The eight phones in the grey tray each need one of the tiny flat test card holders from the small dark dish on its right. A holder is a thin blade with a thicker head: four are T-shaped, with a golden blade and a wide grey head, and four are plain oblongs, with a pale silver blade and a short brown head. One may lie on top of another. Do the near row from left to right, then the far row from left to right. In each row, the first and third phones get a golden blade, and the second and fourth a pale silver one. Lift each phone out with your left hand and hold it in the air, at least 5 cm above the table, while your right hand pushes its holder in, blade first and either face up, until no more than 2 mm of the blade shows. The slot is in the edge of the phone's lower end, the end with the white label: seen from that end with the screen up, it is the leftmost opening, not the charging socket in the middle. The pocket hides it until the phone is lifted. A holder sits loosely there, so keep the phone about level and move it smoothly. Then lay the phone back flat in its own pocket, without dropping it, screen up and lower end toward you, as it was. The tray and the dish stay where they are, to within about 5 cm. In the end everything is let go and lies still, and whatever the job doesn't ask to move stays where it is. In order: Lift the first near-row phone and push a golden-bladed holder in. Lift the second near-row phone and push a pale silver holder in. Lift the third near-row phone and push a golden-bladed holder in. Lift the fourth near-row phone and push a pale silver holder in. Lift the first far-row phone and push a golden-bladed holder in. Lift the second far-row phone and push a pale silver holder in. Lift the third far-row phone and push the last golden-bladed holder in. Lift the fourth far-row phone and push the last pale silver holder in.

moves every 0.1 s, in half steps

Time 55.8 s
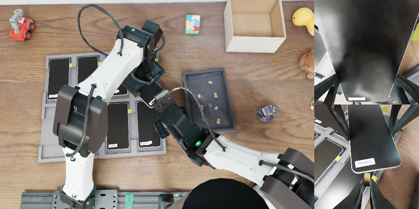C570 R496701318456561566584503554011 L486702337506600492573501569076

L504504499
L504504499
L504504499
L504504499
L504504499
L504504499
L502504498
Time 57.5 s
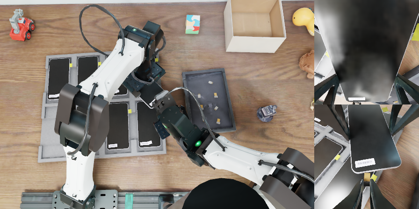C570 R496701318456562565584502554011 L487703336506599491573502569076

R500496502 L498510498
L498510498
R500496502 L498510498
R500496502 L498510498
R500496502 L499508496
R498496502 L499508496
R498496502 L496506497
R498496502 L496506497
R498496502 L496506497
R498496502 L496506497
R498496502 L496506497
R498496502 L497504495
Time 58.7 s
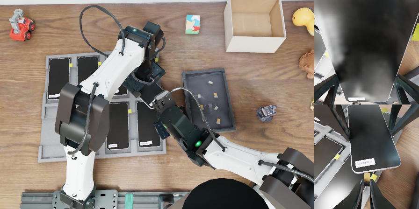C570 R497702318456562565584502554011 L487703336506599490572502569076

R498496502 L499504496
R498496502 L498502498
R498496502
R498496502
R498496502 L500502498
R498496502 L500504500500500502490
R498496502 L498506498
R500496502 L498508498498500502490
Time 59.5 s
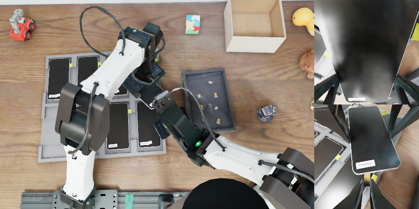C570 R496701318456562565584503554011 L487704336506599489572503569076

L498506498
L500504500
hold
R500496502
